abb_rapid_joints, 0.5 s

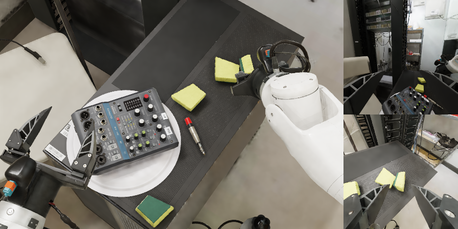R joints -73 -60 64 -78 40 37 -17, 559 -272 71, 71 -4 -70, 4 -99 10, 51. L joints 110 -92 -101 -110 -5 2 -42, 436 123 250, 85 -52 0, -52 -85 6, 79. Camera 111 16 902, 42 -9 -90, -21 -98 0
T_ROB_R: MoveAbsJ [-72.8,-59.6,63.7,-78.2,39.8,37.4,-17.2], vmax, fine, tool0;
T_ROB_R: g_MoveTo 51.2;
T_ROB_L: MoveAbsJ [109.6,-92.3,-100.8,-110.0,-5.0,1.7,-42.2], vmax, fine, tool0;
T_ROB_L: g_MoveTo 79.4;

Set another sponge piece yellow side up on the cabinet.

T_ROB_R: MoveAbsJ [-66.1,-63.7,59.9,-64.3,37.0,32.1,-13.0], vmax, fine, tool0;
T_ROB_R: g_MoveTo 48.3;
